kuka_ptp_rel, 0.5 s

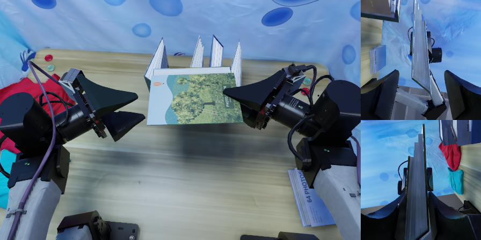R joints 0 71 36 23 -57 88, 299 -67 260, 52 85 -11, -17 -2 -99, 30. L joints 16 55 30 13 67 -86, 258 127 267, 62 -78 -8, 15 2 99, 70. Camera 54 -5 730, 37 7 -93, 9 -100 -4

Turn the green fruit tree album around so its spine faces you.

R: PTP_REL {A1 0.00, A2 0.09, A3 -0.24, A4 0.86, A5 -0.36, A6 0.31}
R: GRIP(0.0)
L: PTP_REL {A1 -2.82, A2 1.14, A3 0.15, A4 2.24, A5 -2.77, A6 -1.39}
L: GRIP(69.7)
